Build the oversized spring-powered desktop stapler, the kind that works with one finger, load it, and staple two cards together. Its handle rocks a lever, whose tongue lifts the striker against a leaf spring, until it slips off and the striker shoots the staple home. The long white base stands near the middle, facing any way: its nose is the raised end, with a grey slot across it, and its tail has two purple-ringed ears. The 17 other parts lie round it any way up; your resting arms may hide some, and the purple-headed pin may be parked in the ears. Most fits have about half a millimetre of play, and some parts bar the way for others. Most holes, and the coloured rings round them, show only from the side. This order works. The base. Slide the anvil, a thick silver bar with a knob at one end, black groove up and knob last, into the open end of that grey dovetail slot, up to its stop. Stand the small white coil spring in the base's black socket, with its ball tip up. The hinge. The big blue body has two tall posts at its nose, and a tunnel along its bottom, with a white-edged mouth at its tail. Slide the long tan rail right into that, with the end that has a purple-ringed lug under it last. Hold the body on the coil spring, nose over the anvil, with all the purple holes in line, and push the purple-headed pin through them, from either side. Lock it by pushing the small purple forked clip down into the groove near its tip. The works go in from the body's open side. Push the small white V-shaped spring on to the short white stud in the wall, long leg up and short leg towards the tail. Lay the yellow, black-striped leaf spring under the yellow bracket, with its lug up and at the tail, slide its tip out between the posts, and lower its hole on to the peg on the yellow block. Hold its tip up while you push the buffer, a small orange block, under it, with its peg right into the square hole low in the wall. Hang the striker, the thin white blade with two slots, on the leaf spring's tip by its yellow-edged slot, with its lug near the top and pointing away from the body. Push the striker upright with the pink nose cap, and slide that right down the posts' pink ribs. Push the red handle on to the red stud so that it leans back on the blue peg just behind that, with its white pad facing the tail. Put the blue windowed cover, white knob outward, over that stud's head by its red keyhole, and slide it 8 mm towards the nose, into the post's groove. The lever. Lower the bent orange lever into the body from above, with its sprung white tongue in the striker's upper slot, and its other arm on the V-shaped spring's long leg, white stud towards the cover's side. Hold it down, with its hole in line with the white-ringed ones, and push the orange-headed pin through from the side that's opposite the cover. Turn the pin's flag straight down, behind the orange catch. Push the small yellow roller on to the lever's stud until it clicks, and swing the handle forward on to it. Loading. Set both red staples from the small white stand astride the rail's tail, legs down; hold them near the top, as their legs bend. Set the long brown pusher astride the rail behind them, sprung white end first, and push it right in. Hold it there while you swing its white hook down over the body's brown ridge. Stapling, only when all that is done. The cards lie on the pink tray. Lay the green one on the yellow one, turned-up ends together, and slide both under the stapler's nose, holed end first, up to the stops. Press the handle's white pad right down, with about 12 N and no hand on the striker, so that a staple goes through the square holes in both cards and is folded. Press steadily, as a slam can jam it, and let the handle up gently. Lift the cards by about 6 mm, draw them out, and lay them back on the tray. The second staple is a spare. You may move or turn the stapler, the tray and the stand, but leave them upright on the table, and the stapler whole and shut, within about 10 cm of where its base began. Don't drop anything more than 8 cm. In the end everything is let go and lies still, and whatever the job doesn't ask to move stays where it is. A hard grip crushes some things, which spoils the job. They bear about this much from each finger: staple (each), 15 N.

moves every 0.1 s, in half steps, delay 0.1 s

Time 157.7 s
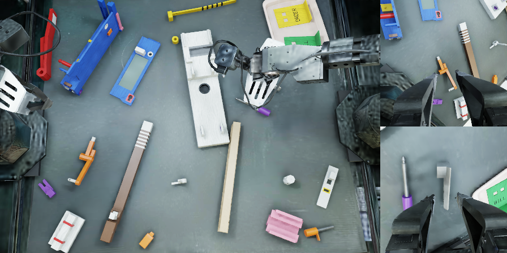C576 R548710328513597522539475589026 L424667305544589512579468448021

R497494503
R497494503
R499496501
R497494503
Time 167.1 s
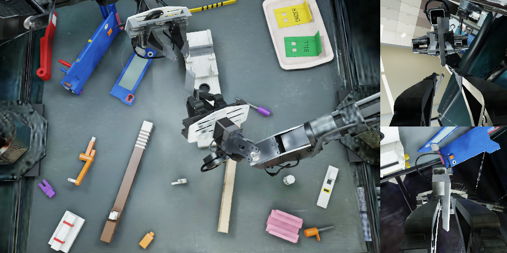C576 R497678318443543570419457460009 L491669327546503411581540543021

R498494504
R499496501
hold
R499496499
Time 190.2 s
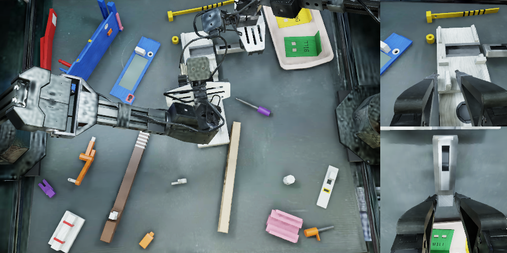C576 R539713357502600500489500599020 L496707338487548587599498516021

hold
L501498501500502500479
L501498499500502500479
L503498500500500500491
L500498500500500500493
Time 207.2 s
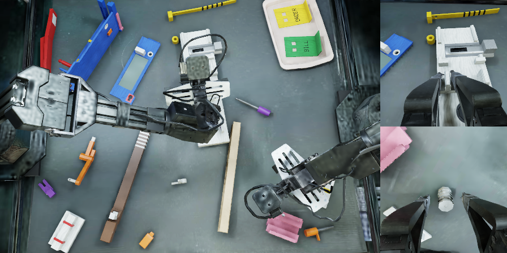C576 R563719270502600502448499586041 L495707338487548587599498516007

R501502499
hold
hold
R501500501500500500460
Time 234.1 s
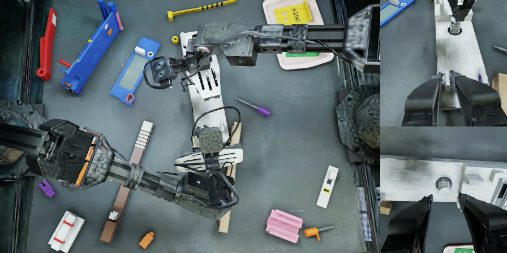C576 R512708328503600502479498598035 L502710300487547587599498516010

R500502500500500500505 L500502500500500500515
hold
R501504501 L503494479
R503504500 L506482462
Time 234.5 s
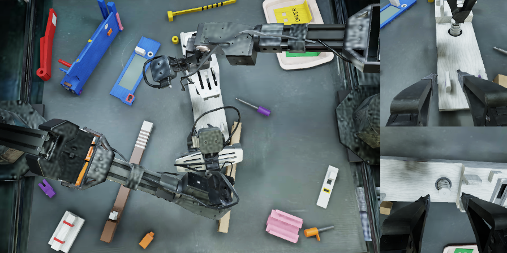C576 R512708328502600502480498598039 L502709300486547587599497517026

R504504499 L493468447497502508500
R504504499 L480460438493506517500
R504504499 L479470452493504517500
R504504499 L471456464490506522500
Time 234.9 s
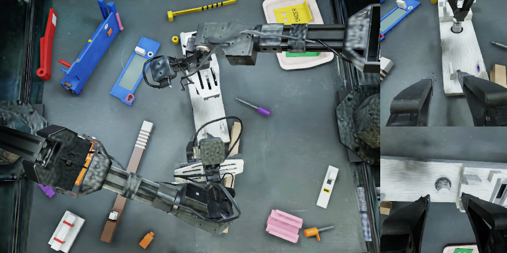C576 R512708328502600502479498598039 L500704291485547587599505515026

L459442472487506528500
L466450482489504521500
L458454486487506525500
L451454484484510533500
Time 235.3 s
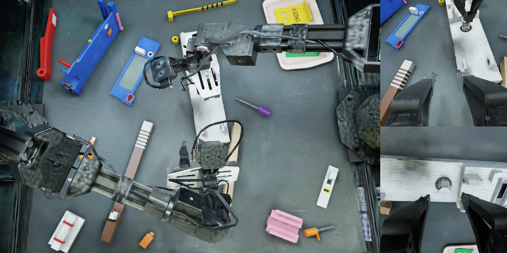C576 R512708328503600502479498598039 L494695288480550584597520511026

L446448487481510539500
L445450493481510539500
L446454497479510537500
L448456501478510536500
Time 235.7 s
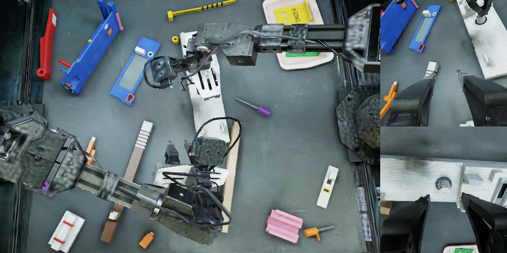C576 R512708328503600502479498598039 L486685287474554580590543501026

L449458503477512537500
L450462507477512537500
L451464514475510535500
L454466517475510535500
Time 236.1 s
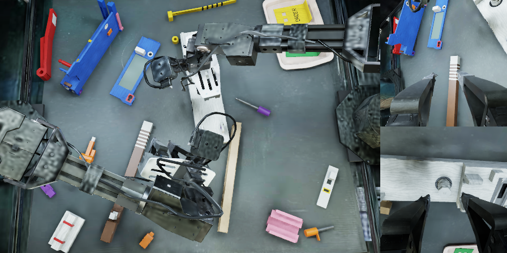C576 R512708328503600502479498598039 L478677287468559574578561485026

L456468520474510534500
L456470520474510534500
L456474520473512532500
L456474520473512532500
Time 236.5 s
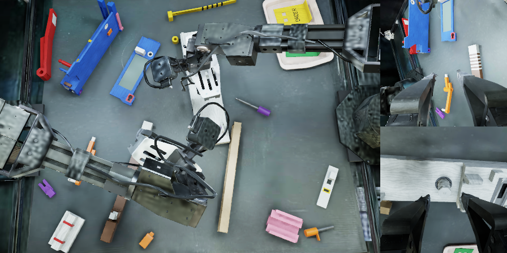C576 R512708328503600502479498598039 L472671290461563567562572468026

L459476523471512531500
L462476523471512528500
L462480526470514527500
L463480525470514527500
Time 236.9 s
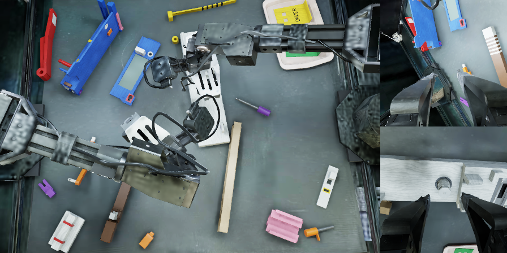C576 R512708328503600502479498598039 L467666295456567560545574450026

L463482525467514526500
L464484526467514526500
L466486528467514526500
L467486526467516524500
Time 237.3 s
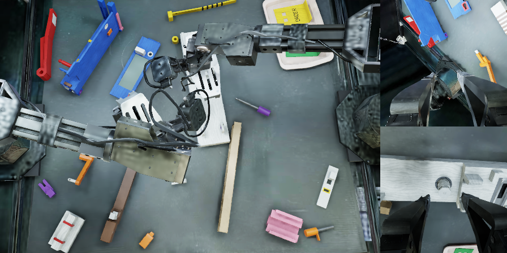C576 R512708328503600502479498598039 L462662300451571551527568432026

L469488528466516522500
L469490528465516521500
L470490529465516521500
L470492529465516521500
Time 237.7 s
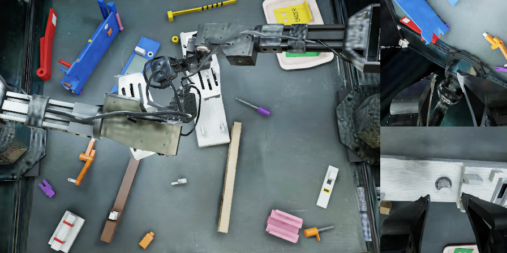C576 R512708328503600502479498598039 L458660305447574542509554416026

L471494531465516518500
L473496530464516516500
L480500520475510511500
L483502517478510509500
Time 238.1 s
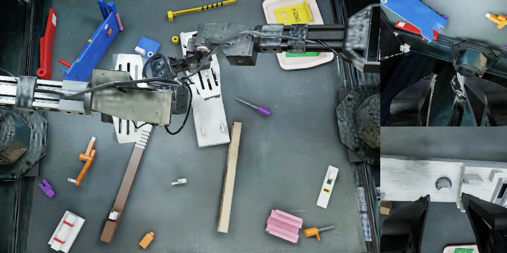C576 R512708328503600502479498598039 L455658311445577533497537407026

L485502516477512510500
L485502519477510510500
L489504515484504506500
L489504512487504506500
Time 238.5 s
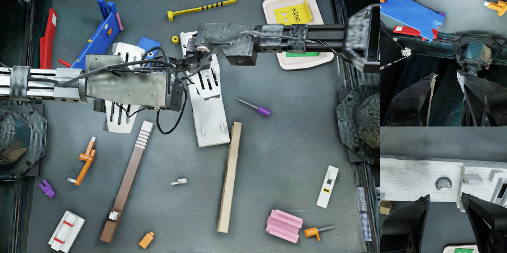C576 R512708328503600502479498598039 L453658314443578528489526404026

L491506511484508506500
L489506512483508507500
L489504515481508506500
L491506514484506506500
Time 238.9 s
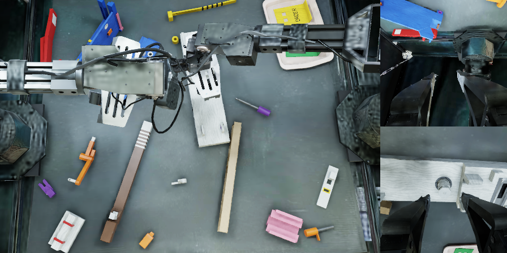C576 R512708328503600502479498598039 L452658316443578524483517403026

L494506508490502504500
L496508501494500502500
L497508500
L499508499
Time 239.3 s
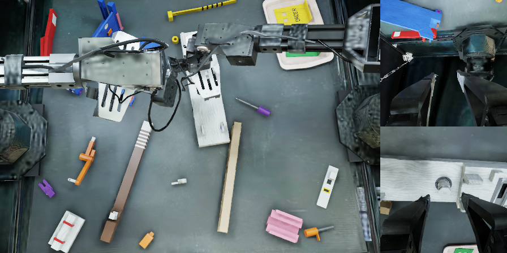C576 R512708328503600502479498598039 L451658317443579522481514403026

L500510500
L499508501
L499506501
L499504501
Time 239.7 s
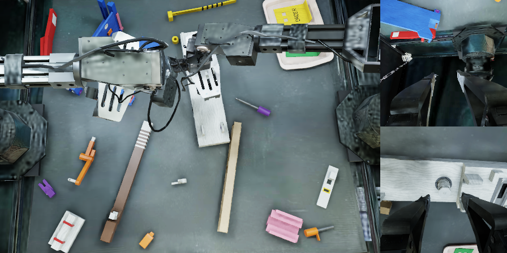C576 R512708328503600502479498598039 L451659317442579521482513403026

hold
hold
L495500510487508504500
L489498523473516506500
L483498532466520507500
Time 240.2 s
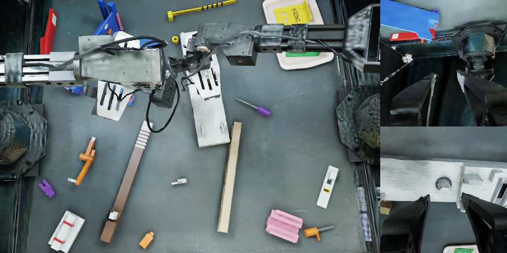C576 R512708328503600502479498598039 L451659318441579518476504403026

L482496534466520504500
L481494533464520502500
L483494532465522499500
L483498532463522498500
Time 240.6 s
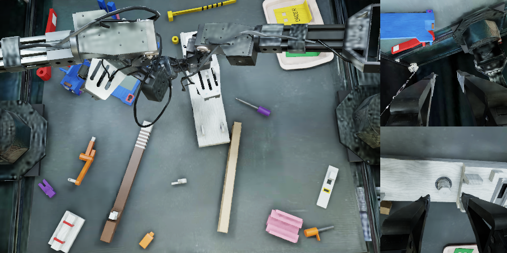C576 R512708328503600502479498598039 L448660324441580507463481409026

L485498532465522497500
R502492493502510496500 L485500532463522495500
R504484486503522492500 L487502533463522495500
R501478475508532491500 L488502532465522494500
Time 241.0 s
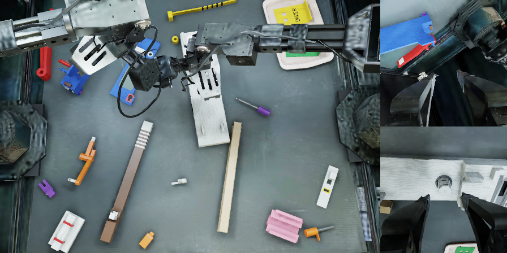C576 R514707328506600503486498599039 L446662330442581497451462422026

R500478457510536491500 L490504533465524494500
R502482448513536491500 L491506532465524491500
R503484444515538492500 L494508532464524489500
R505488442517538493500 L497510535465524488500
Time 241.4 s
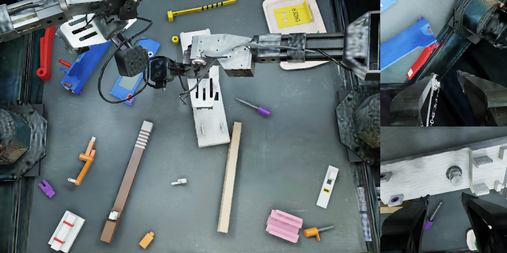C576 R515704319513599507511492599039 L444664335444582487438449440026

R503490441519538494500 L497512535465524488500
R505490439519536497500 L499516535467524487500
R506494438519536497500 L502516536467524484500
R505496439521536500500 L504518534467524484500
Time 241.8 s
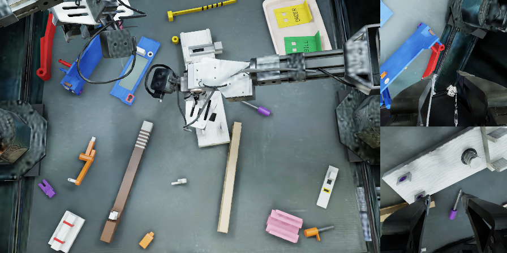C576 R517702308519597513535481592039 L443666340448583478427444462026

R508498440524536500500 L505522536468524483500
R508502440523536501500 L504524534467524481500
R508504440523536501500 L505526536469526480500
R508508440524536503500 L505526533470526478500
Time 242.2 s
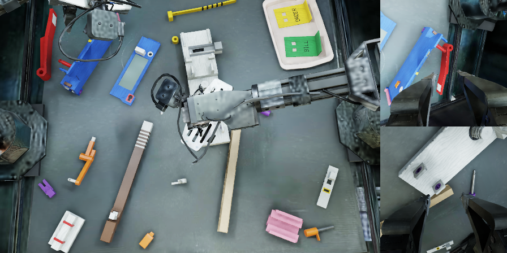C576 R518701297522596520556471577039 L443670345453583469416447486026

R509508441525534504500 L507528532470526478500
R509510441527534506500 L507530532472524477500
R509510441528532507500 L507534532472524477500
R509510444528532510500 L507536529475524474500
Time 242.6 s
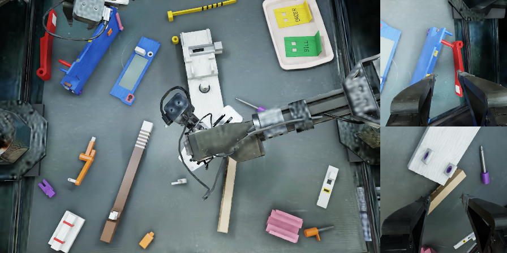C576 R520702286523593528574464557039 L443675349459582461410458508026

R509512444528532510500 L508540527473526473500
R507512445528532513500 L506544524475526472500
R509512447529530514500 L506550522476526473500
R509512449527530516500 L504556513476524473500
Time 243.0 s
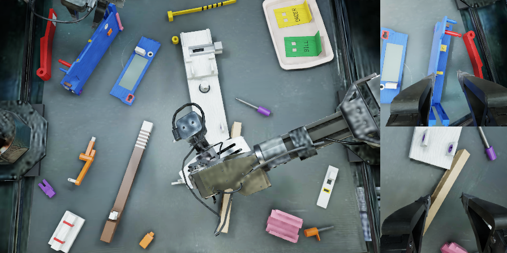C576 R521703277523590537587464534039 L444681353466583456407477528026

R509512449527530519500 L501564507476524473500
R507514454527528519500 L500564500479522473500
R507514459524526518500 L499560496483518478500
R504512472519516512500 L499544493488510487500
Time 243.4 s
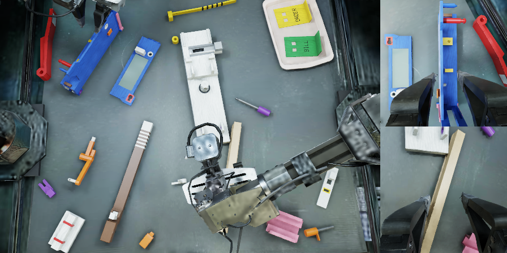C576 R522705269520587545595472512039 L443690354473583450410497543026

R503512476519516515500 L502526493492504494500
R503512476520518517500 L502512493
R504514478519516515500 L500508494
R504514480516514515500 L500506494
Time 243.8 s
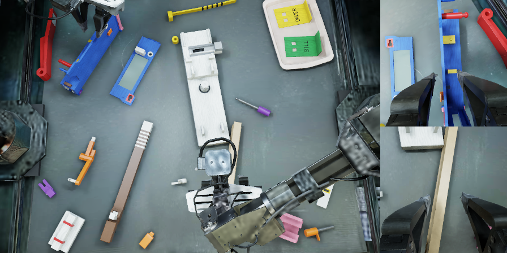C576 R522706265517584551598480499039 L443692353475582449410500545026

R505514485516516515500 L500506494
R504516486517516517500 L502504496
R503514489513510512500 L500504497
R502516493513510512500
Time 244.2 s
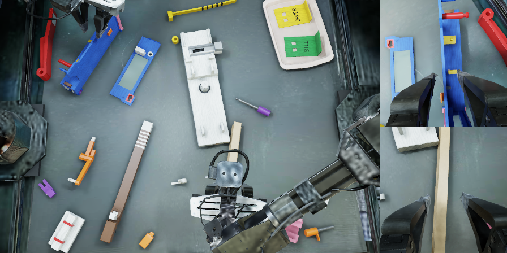C576 R522707263515582555599490488039 L444692353475582448410500544026

R501518499516514518500
R503520503515512514500
R504518502510504505500
R504514502507500499500
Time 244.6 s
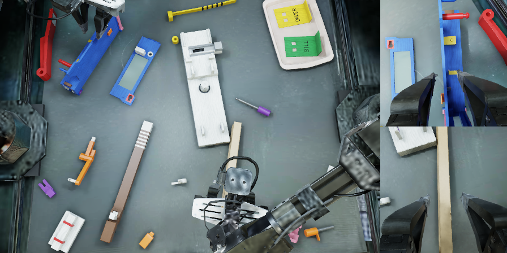C576 R521708263512581558598500481039 L444693353475582448410501545026

R504514504506500498500
R504512502506498498500
R505512503506500498500
R504510502
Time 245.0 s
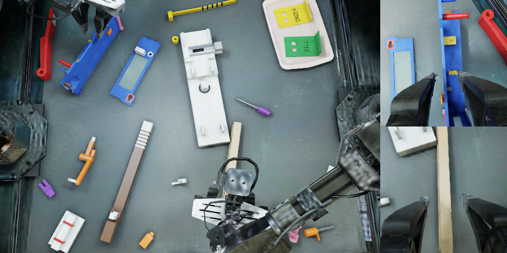C576 R521709263512580559598499481039 L444693353475582448411501545026

R503504500
hold
hold
hold
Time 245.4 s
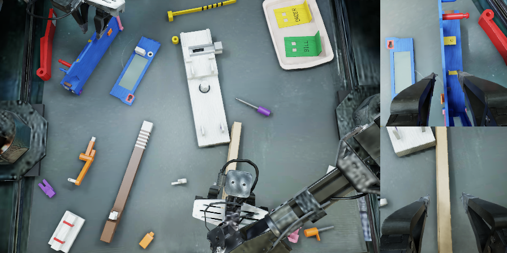C576 R522710263513579560598499481039 L443693353475582448411501545026

hold
R502512514501500504500 L498516486
R503522527501502507500 L497532473500500503500
R501516526501502507500 L499528474
R499510523 L500524476
R497506524 L500524479
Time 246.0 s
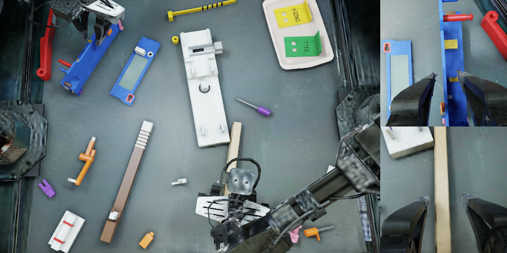C576 R523715266511578562598501481039 L442698349474580447410500544026

R496508522 L495522480
R496504522 L497518481
R493498517 L501508486
R494496514 L502506487
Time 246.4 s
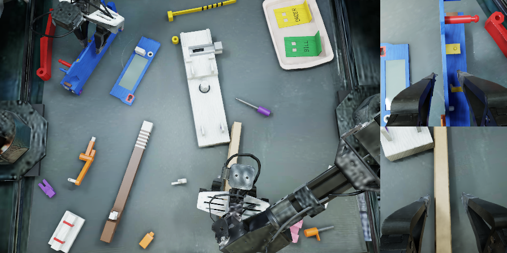C576 R524718269511578562598501481039 L441703347473580446410499544026

R495496512 L502504487
R496498514 L502506487
R495498515 L502506487
R494496514 L502504487
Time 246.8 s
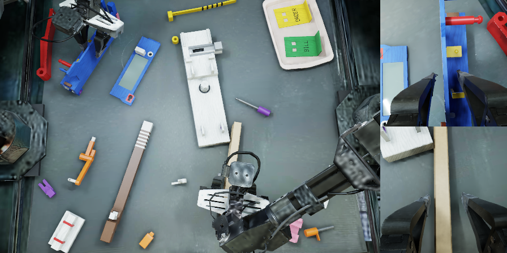C576 R524719270511578562598501481039 L440705345473580446410499544026

R494492511 L502498490
R494490508 L503494495
R494488508 L504492496
R495490507 L506490498
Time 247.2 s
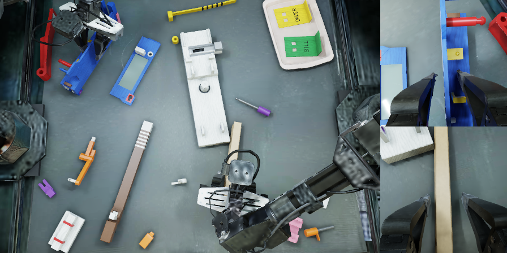C576 R524720271511578562598501481039 L440706345473580446410499544026

R495488507 L504492496
R494488505 L504492496
R495490507 L503494497
R497494503 L503496497
hold
